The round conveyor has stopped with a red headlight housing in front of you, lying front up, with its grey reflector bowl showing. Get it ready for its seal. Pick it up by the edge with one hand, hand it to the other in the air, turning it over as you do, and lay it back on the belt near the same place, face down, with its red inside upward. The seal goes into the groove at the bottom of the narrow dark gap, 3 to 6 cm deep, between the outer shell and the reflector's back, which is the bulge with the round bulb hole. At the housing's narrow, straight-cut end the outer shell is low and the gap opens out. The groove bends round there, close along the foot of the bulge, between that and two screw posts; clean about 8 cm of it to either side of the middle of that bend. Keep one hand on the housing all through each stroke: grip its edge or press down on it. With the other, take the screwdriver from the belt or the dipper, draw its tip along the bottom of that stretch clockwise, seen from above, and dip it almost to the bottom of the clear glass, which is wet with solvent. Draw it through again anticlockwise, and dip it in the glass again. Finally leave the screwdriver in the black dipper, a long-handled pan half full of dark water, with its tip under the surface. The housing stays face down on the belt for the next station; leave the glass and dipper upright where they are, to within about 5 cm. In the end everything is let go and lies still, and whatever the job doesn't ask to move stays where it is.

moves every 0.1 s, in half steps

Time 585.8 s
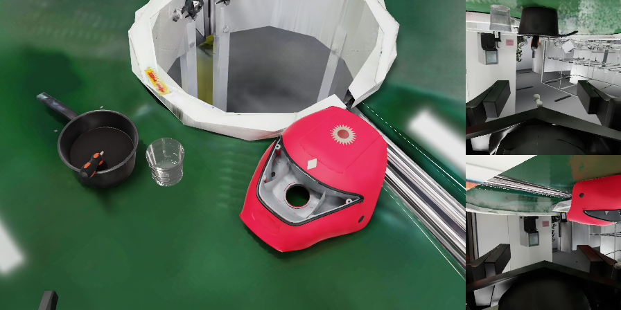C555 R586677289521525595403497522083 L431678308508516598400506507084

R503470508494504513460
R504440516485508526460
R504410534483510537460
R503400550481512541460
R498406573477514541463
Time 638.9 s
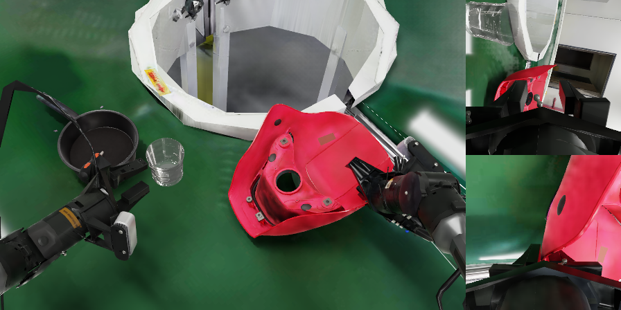C555 R569695359493590543430465562006 L469675357564523573505403525039

R503514496 L439520498481492494500
R503516496 L439524498479492495500
R503516494 L432530501477488495500
R503518494 L418532505475486493500
R503514494 L436528506479488493500
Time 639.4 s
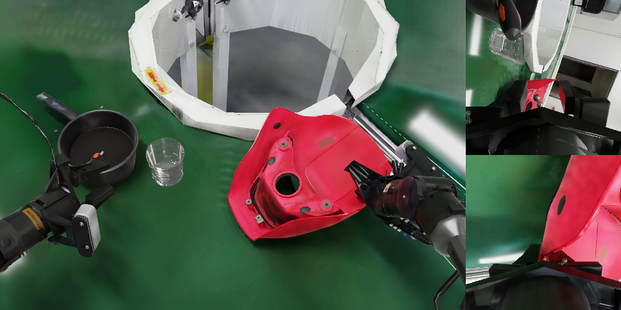C555 R569697359493590543430465562006 L454677357559529575502406535039

R503514494496502503494 L436528506477488495500
R503516496 L434530507477486495500
R503516496 L430532507477486495500
R503516494 L435532509479486495500
R503510494 L457528508483490494500
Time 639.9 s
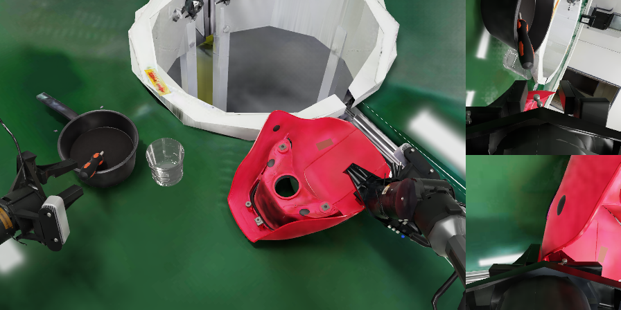C555 R569699360493590543430464562006 L442678358554536576499410543039

R503510494 L474536514481492494500
R503508494 L482544518481496494500
R503508494 L483548522481496494500
R503508492 L483546520481494494500
R503508492 L484542518483494494500
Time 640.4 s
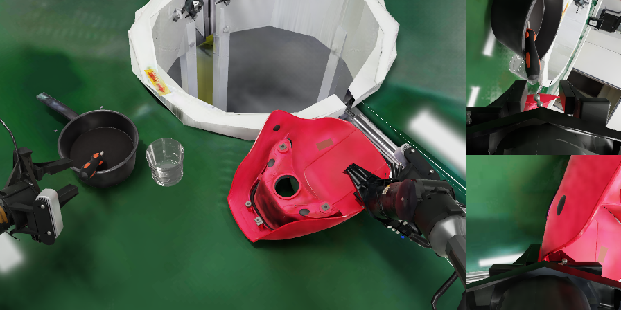C555 R569699359493590543431464563006 L439681360555540573499413549039

R503508494 L484540518483494494500
R503506496 L484540518483494496500
R501504496 L484538516485494496500
R501504496 L486536514485494496500
R501504496 L487532512487494496500
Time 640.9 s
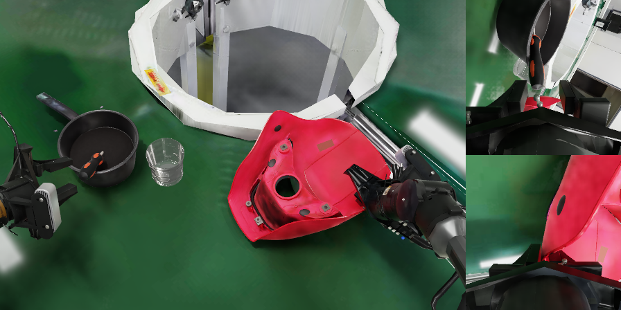C555 R570700359492590543431464563006 L438684362556543571500415553039

R501504496 L489528508489492495500
R502502498 L491526505491492495500
L491526505491492495500
L491526505491492495500
L493520505493492495500
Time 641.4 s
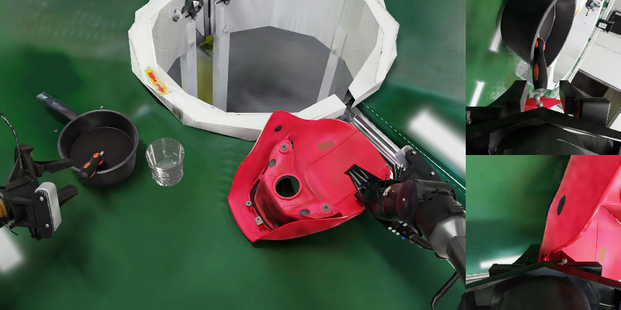C555 R570700359492590543432464563006 L438686363556544570498416555039

L492514503496494497500
L494510501496496499500
L496508501
L500504500
hold
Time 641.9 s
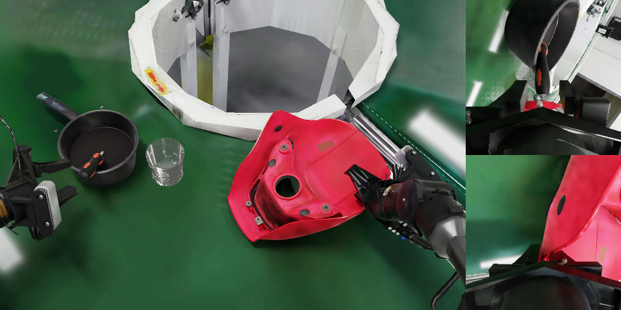C555 R570700359492590543432464563006 L437687363555545571496417556039

hold
hold
L514510512498504502500
L528520527498510502500
L533522534498512502500
L533516534500512502500
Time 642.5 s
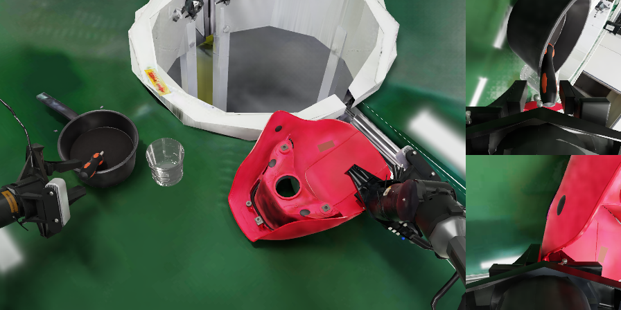C555 R570700359492590543432464564006 L441691366558547567498419559039

L525504523502508502500
L520496515504506501500
L515490508504504501500
L513488506504504501500
L509488507504502501461
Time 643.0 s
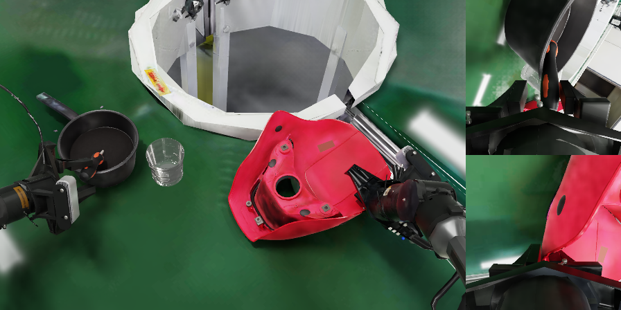C555 R570700359492590543432464564006 L444693368560547565500419559032

L505488507504502501461
L504494503504502501476
L504496499502502502478
L504496499502502502478
L504496499502502502478
L512482502498488502490
L521466503494472501490
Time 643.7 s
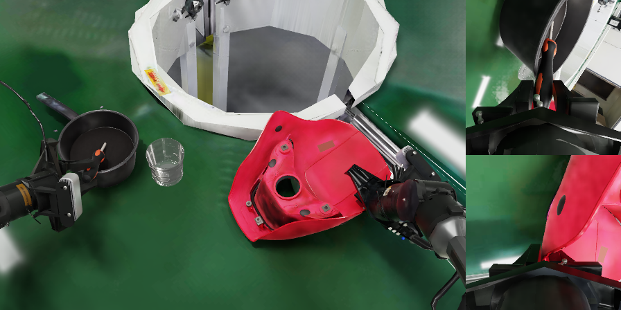C555 R570700359492590543432464564006 L445692369557549566500420559024

L531466506492460503490
L534466512493456507490
L534480514490456515490
L530490514487458522490
L525482523492456519490
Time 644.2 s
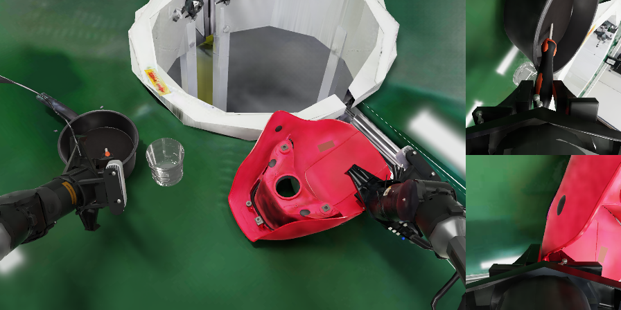C555 R570700359492590542432464564006 L454691370533560573490425566024

L521470534502454516490
L517470536506450511490
L511474537507446507490
L503474540505444507490
L500472542505444509490
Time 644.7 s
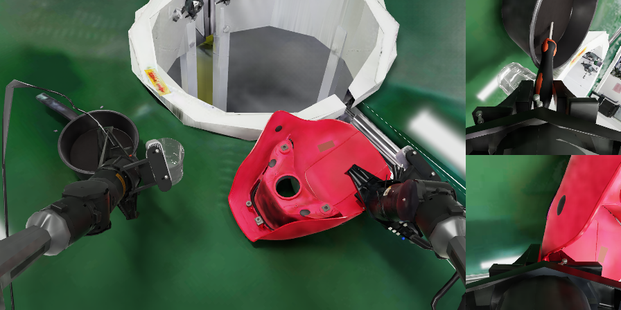C555 R570700359492590542432464564006 L463690375506563577471427562024

L499474538500452514490
L494476533493462521490
L487482524495478523490
L480490517499490520490
L480488513504496518517
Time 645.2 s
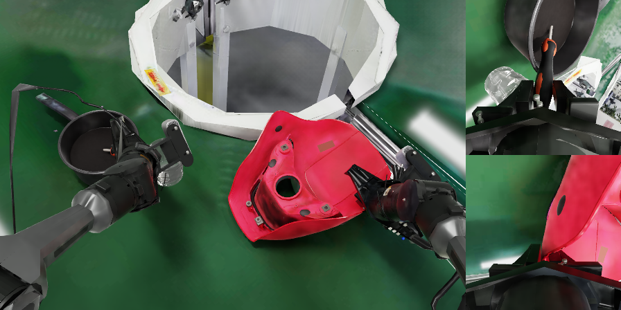C555 R570700359492590542432464564006 L464691380487568572462429559024

L483484510506500515517
L485482508506500515513
L483472508508500513500
L481468511510500513500
L481468511510500513500
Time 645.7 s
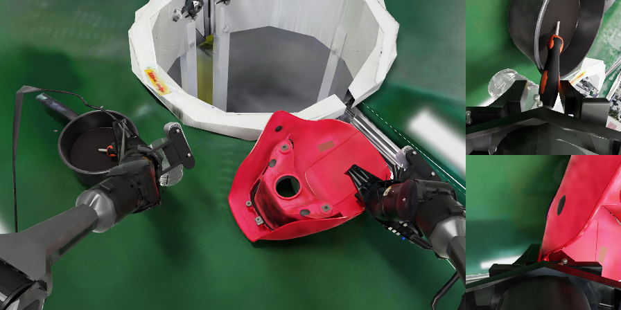C555 R570700359492590542432464564006 L464693380486568572463429560039

L480448485510504513500
L482432456508508511500
L462446440496508513500
L442470441484508516500
L428492447474506518500
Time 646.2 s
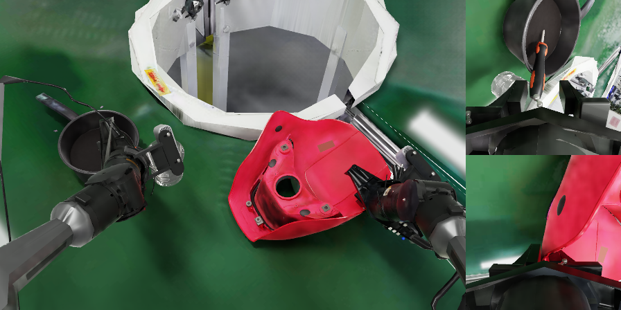C555 R570700359492590542432464564006 L459683372485568571470428563039

L424510460466508517500
L427520469458510516500
L446526485455520510500
L460522499456526504500
L478522513461534495500
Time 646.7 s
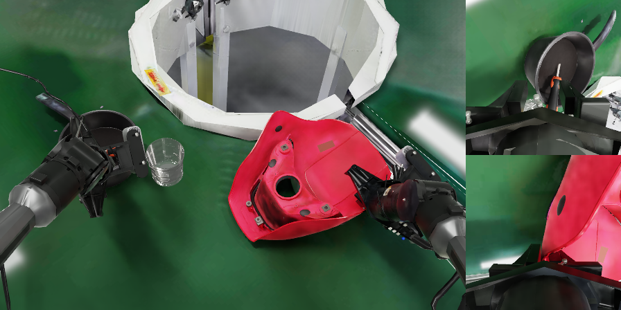C555 R570700359492590542432464564006 L446685367485585551480447583039

L488524520466538490500
L502520528474542483500
L506512533481544480500
L513504539489546475500
L514496543497546474500
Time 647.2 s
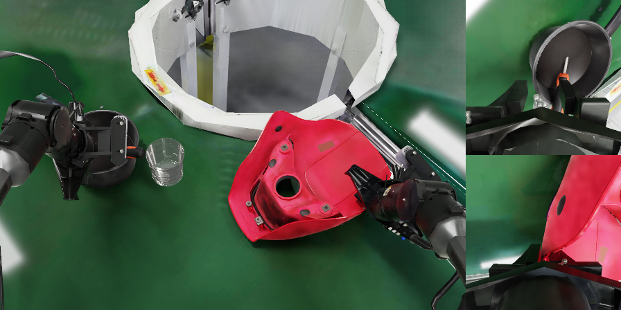C555 R570700359492590542432464564006 L444687372507593536501464593039

L516488546504544471500
L516482548508544471500
L517486534507530477500
L522500525506520483500
L525512521502512486500
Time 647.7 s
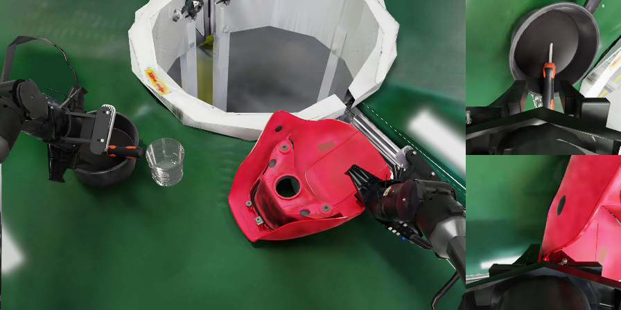C555 R570700359492590542432464564006 L445686379526591533518461590039

L525516521500510488500
L523512519500508488500
L520508515500506488500
L520506515502504488500
L520506515502504486500
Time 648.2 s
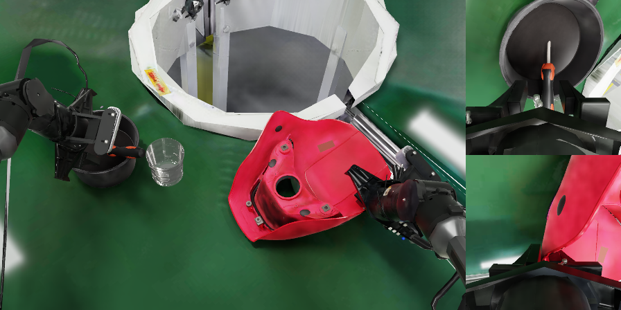C555 R570700359492590542432464564006 L447690381530590530523462590039

L520504515502504486500
L516500514502504488500
L513496510503502490500
L513492506503500490500
L513492504503498490500
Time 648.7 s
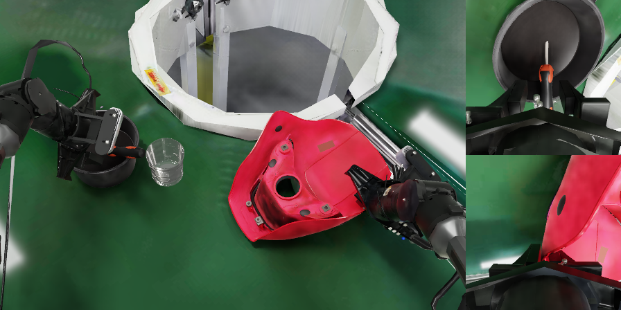C555 R570700359492590542432464564006 L448691382532590529525462589039

L513490504503498490500
L513490504503498490500
L511492505501498492500
L506494503501498494500
L503496504
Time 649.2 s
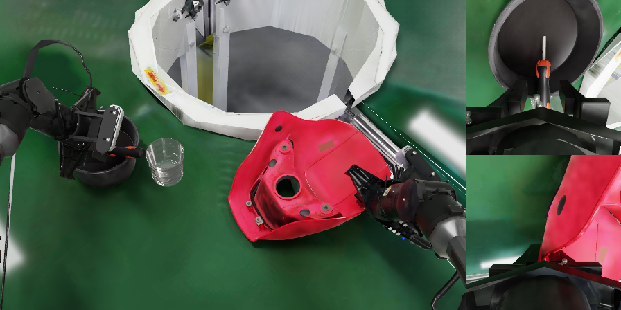C555 R570700359492590542432464564006 L449691383535589530523461589039

hold
hold
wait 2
L509518507498502500500
L518534512496502501500
L524546513494504501500
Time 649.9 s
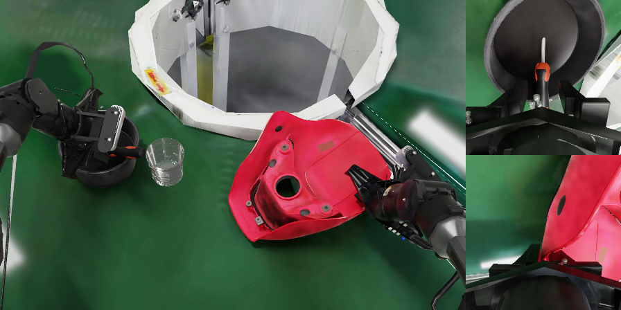C555 R570700359492590542432464564006 L450694384536589529523462590039

L528548510492504501500
L525532505494504501500
L520518501
L518508498
L520504495500502500500
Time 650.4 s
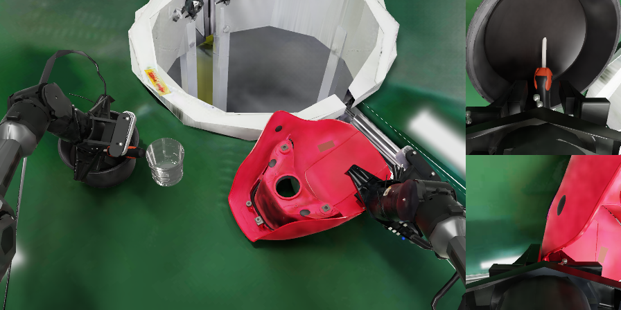C555 R570700359492590542432464564006 L453699386536589526525464590039

L516504496498502500461
L513506492496502501461
L509504493496502501477
L509504493496502501481
L507504493496502501481
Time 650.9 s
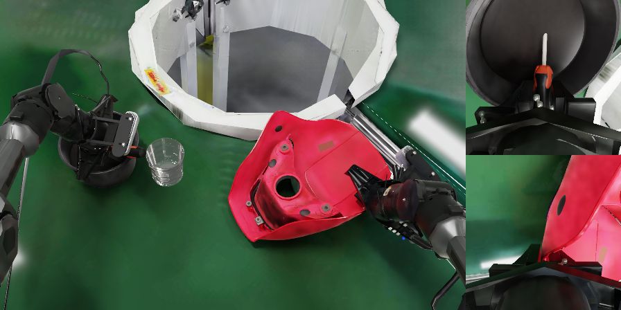C555 R570700359492590542432464564006 L454699386536589526525463590020

L507504493496500501481
L507504493
L507504493
L507460491508502501490
L507418489516504500490
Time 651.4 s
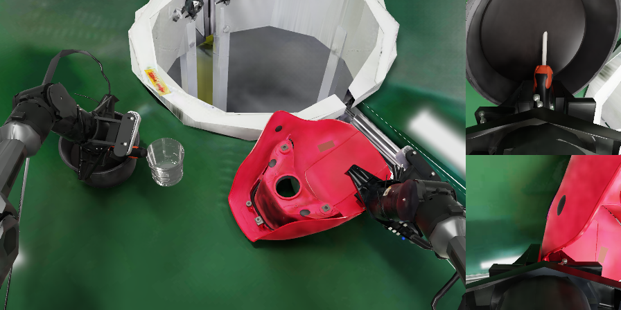C555 R570700359492590542432464564006 L455698385536589526525463590020

L506378483524502499490
L498352484532500498490
L499376480526486495490
L505408479515472490490
L510446485504460485490
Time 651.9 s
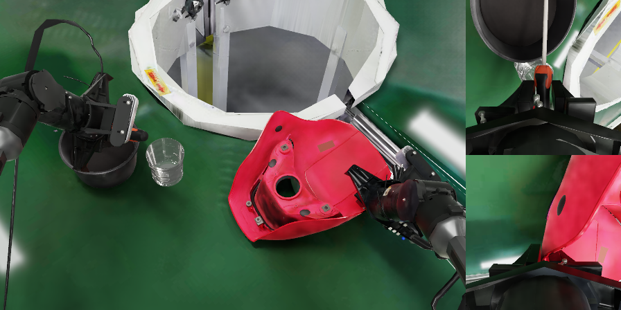C555 R570700359492590542432464564006 L458676379537585538519453586020

L511466492502454482490
L510476497501450480490
L508476499501450480490
L508474499503450479490
L508472499503450477490
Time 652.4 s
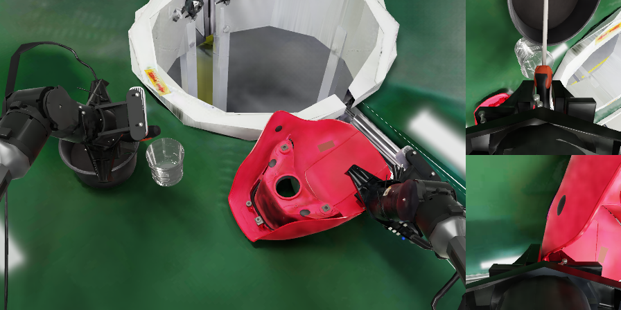C555 R570700359492590542432464564006 L463674374534583544486459590020

L508472501505450477490
L509472505505450475490
L511472509507452475490
L511472511508454473490
L514474512508454473490
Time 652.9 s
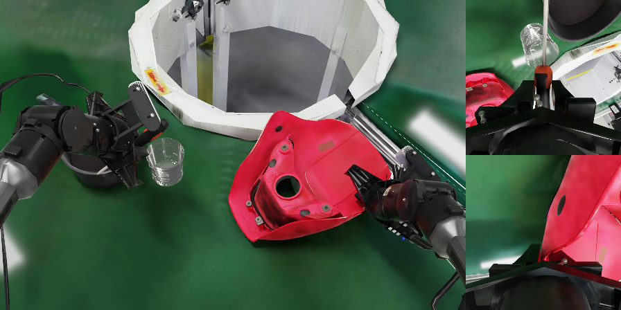C555 R570700359492590542432464564006 L468672370532581550452468582020

L514472516508454473490
L517472520510456470490
L517472522510458468490
L520470526512458468490
L522470527512460468490
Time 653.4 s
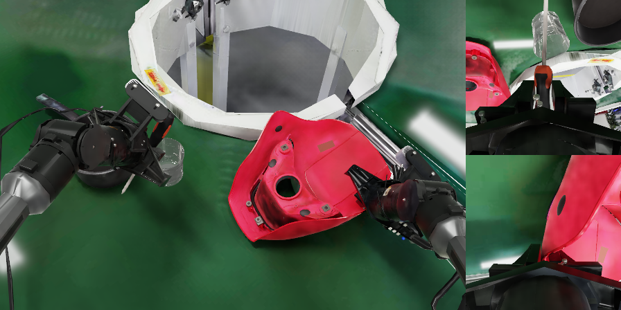C555 R570700359492590542432464564006 L474672369531577555426484565020

L526468529512460466490
L528466529511462464490
L530466530513464464490
L532466532513466462490
L537466533513468462490
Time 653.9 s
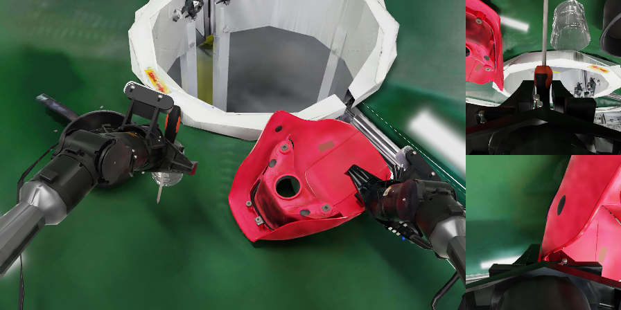C555 R570700359492590542432464564006 L482671369533572561410506543020

L539466533513468462490
L539470533511472462490
L534470532512476466490
L529470533514482472490
L518470530516488482490
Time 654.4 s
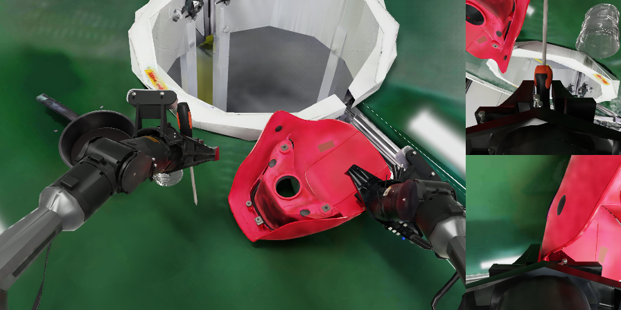C555 R570700359492590542432464564006 L490670369537568564407528524020

L514470530518492485490
L512470529519492487490
L514468528518492485490
L516468528516494486490
L516468528516494486490
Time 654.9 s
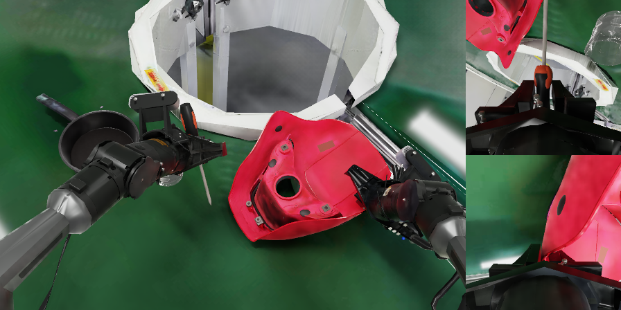C555 R570700359492590542432464564006 L493671369538566565408536517020

L516466528518494485490
L512464529521496489490
L506462529521498493490
L502466530522502497490
L500466530522502499490
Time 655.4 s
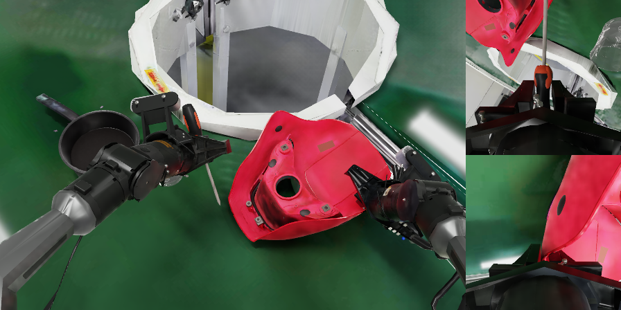C555 R570700359492590542432464564006 L494671369538565566409540513020

L500466530522502499490
L500466530522502499490
L499468526520502499490
L499472520516502500490
L500480514510500499490
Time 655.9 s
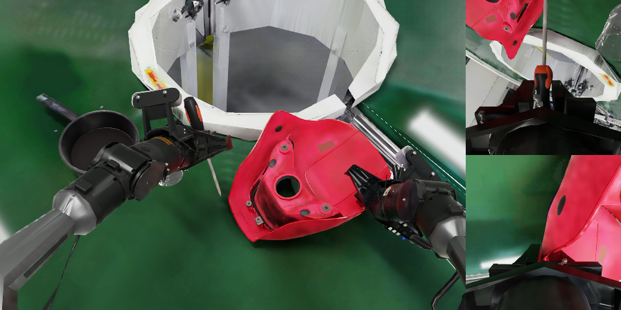C555 R570700359492590542432464564006 L495668372539560570410539517020

L499486508506500499490
L501494504
hold
hold
hold
L527496490506510503490
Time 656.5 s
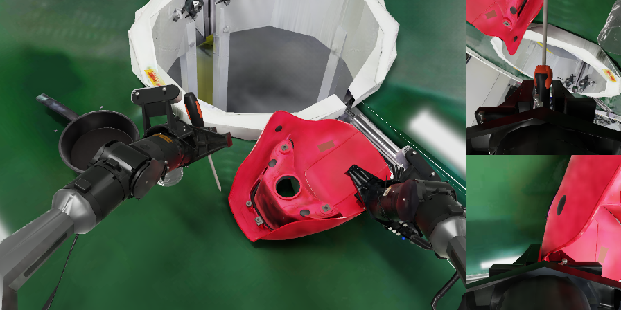C555 R570700359492590542432464564006 L495667373540558571410539518020

L552494483513522510490
L575492474520530513490
L586490466524536517490
L563492473518526512490
L561490472520526512490
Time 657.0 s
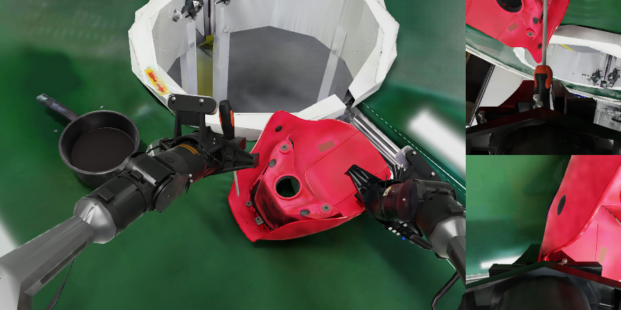C555 R570700359492590542432464564006 L507666368548554569412528539020

L567490469520528512490
L555490475517524510490
L560488468519524510490
L568486463521526509490
L558488468517522506490
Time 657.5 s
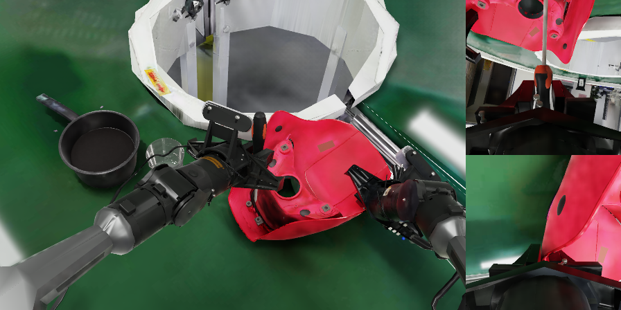C555 R570700359492590542432464564006 L519665363556550566419516557020

L562486464521524507490
L565486459523526509490
L556486462519522506490
L559492458519524510490
L562498453521526509490
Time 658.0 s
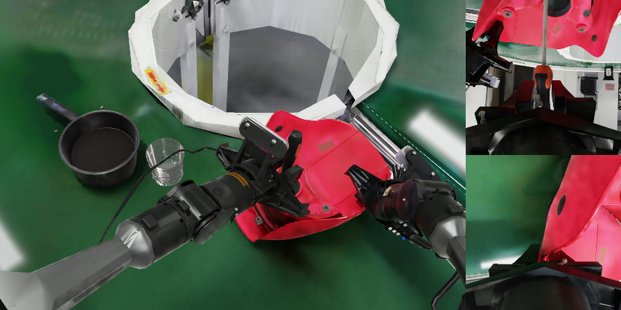C555 R570700359492590542432464564006 L531665356563546562429503570020

L551498461517522508490
L531522476509514507490
L511540489501506506490
L503550494495502505490
L501552494494500503490
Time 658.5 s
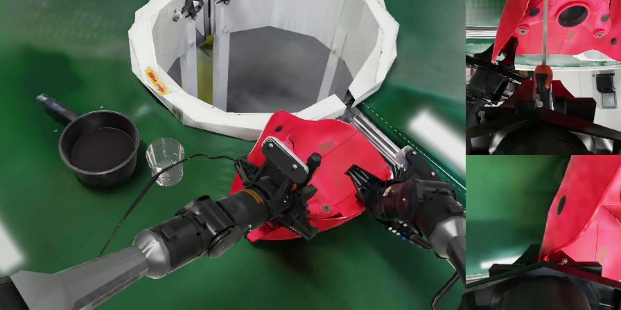C555 R570700359492590542432464564006 L536672352566548559436495576020

L501542494
L501530494
L503522494
L505516493
L507514495
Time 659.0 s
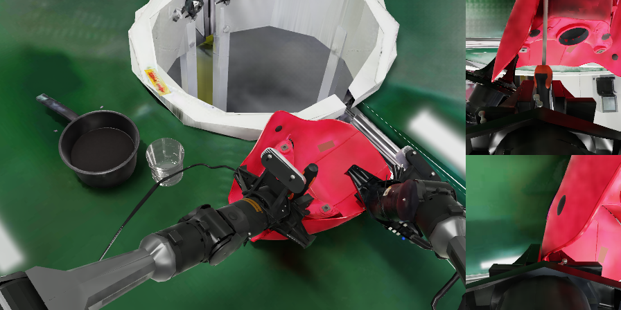C555 R570700359492590542432464564006 L536679352565548558436495576020

L509512495
L509512493500502498490
L509510493
L507504493
L505498493
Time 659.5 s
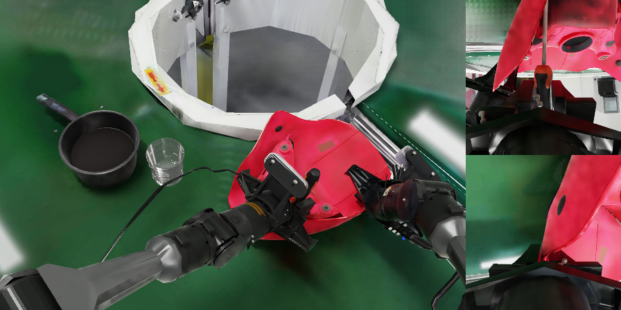C555 R570700359492590542432464564006 L537683353565549558436494577020

L503494494
L503492494
L503492494
L503492494
L501492494
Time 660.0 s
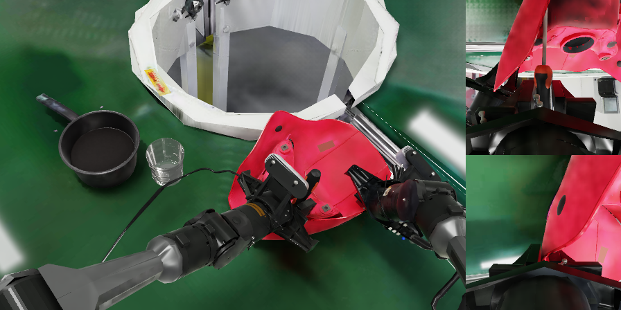C555 R570700359492590542432464564006 L538683352566549558436495577020

L499494496
L499494496
L500494498
L500494498
hold
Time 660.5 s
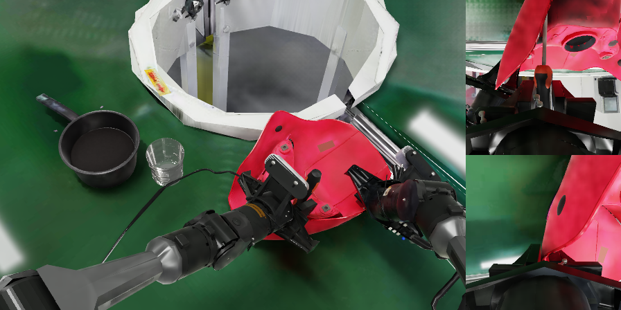C555 R570700359492590542432464564006 L538682352566548558436496577020

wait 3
L504508499
L508516497
L500518502
L491518505496498503490
L481522513493494505490
